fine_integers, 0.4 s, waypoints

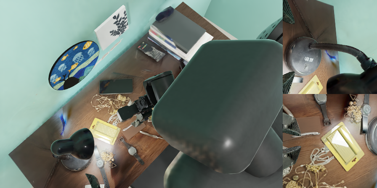R 256 6 41, 17 35 -92, 92 -38 2, 24. L 269 337 110, 80 -21 -57, -25 -97 0, 95. Camera 117 103 1018, 18 -22 -96, -77 -64 0
25585,600,4128,-24045,-16105,-5015,2444,26939,33720,11042,26583,-3449,13963,9460

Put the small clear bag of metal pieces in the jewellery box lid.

26167,-3123,3842,-27146,-10294,-6748,6002,26939,33720,11042,26583,-3449,13962,9460
